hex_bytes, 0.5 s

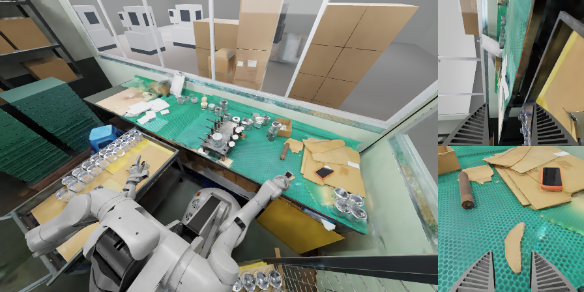R 490 901 437, 58 67 46, 62 0 -78, 55. L -648 894 619, -17 17 97, 6 98 -16, 65. Camera 1157, 0 76 65, 100 0 0

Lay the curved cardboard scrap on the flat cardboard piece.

7AD81FBAC8078047E588880580480080080080072A
